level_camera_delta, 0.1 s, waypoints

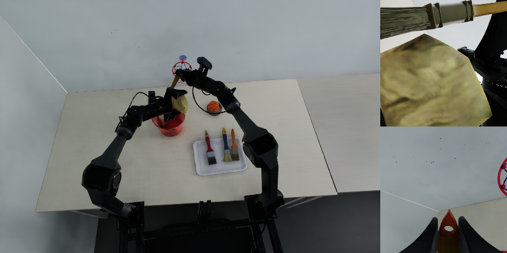R -57 726 649, -72 27 64, 53 81 25, 19. L -49 766 528, 77 35 53, 17 -92 36, 85. Camera 1071, -2 88 47, 100 2 0

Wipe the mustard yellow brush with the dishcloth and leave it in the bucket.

R507501496496483504498 L489508510509502510485
